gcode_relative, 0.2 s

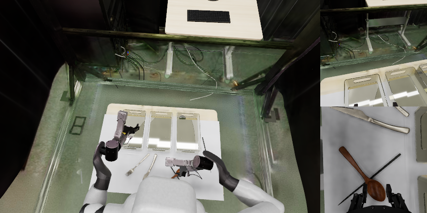R 261 -82 88, 0 39 -92, 100 -2 0, 38. L 459 212 236, 78 -16 -61, -17 -98 3, 71. Camera 46 20 1292, 46 3 -89, 9 -100 1

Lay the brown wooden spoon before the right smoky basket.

T1 G91 G1 X-11.4 Y8.1 Z-8.7 A-3.0 B0.0 C7.8 S36.5
